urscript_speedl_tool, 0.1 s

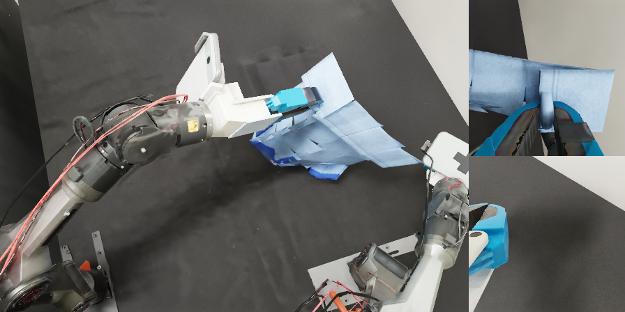R 475 864 286, 46 70 54, 78 -4 -62, 0. L 120 561 291, 81 45 37, 47 -88 3, 11. Camera 952, -1 94 33, 100 1 0

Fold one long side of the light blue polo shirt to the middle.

speedl(in_tool([0.000, 0.000, 0.000, 0.00, 0.00, 0.00]), a=5) # right
rq_move(255) # right
speedl(in_tool([0.009, 0.170, 0.023, -0.65, -0.29, 0.09]), a=5) # left
rq_move(247) # left
